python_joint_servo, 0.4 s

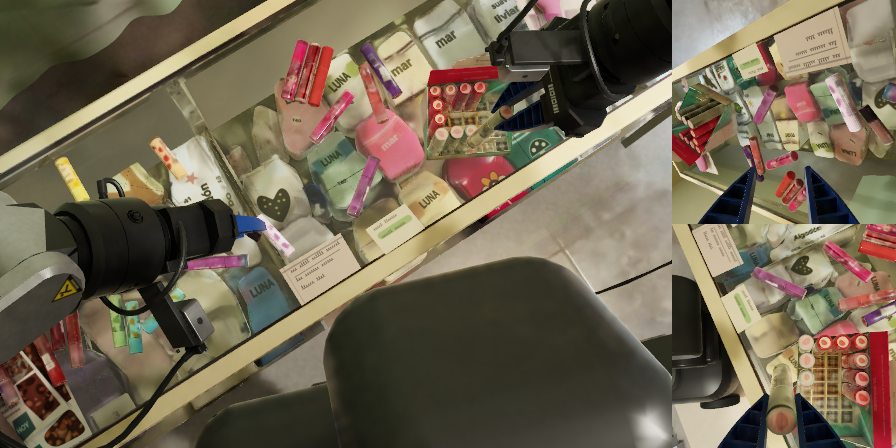R joints -61 -92 47 -110 58 -73 40, 326 -206 184, -2 50 -86, 99 -11 -8, 16. L joints -62 97 -62 -137 -69 -38 46, 275 107 150, 10 -62 -78, 6 78 -62, 31. Camera 106 40 950, 18 -4 -98, -23 -97 0
right.servo_j([-1.070, -1.612, 0.817, -1.927, 1.005, -1.267, 0.692])
right.gripper.move(0.016)
left.servo_j([-1.080, 1.698, -1.076, -2.389, -1.211, -0.666, 0.799])
left.gripper.move(0.031)

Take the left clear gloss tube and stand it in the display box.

right.servo_j([-0.922, -1.671, 0.882, -1.958, 1.088, -1.061, 0.559])
right.gripper.move(0.000)
left.servo_j([-1.158, 1.663, -1.158, -2.450, -1.530, -0.803, -0.091])
left.gripper.move(0.032)
